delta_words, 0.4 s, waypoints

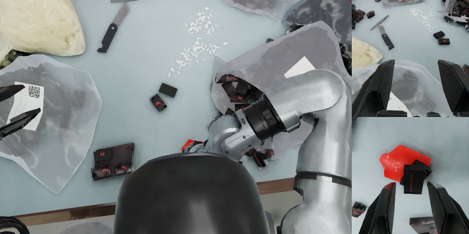R 32 664 24, -18 98 11, -24 7 -97, 33. L -266 538 118, 74 39 54, 60 -2 -80, 48. Camera 698, 0 99 16, 100 0 0

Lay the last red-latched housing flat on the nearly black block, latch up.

R left 7 up 29 away 12 tipnear 1 cw 5 open 1 L right 0 tipaway 0 open 1
